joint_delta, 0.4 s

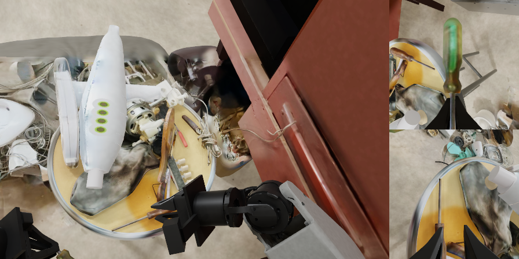R joints 18 -19 15 118 42 -1 59, 393 -45 76, 36 67 -65, 87 1 49, 22. L joints 19 57 -50 -110 -33 -42 50, 393 141 82, -12 -59 -80, -20 80 -57, 5. Camera 286 34 600, 41 -34 -85, -37 -91 19

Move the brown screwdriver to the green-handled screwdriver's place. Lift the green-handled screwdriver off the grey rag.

R493524490486405432379498 L500500500500500500500495
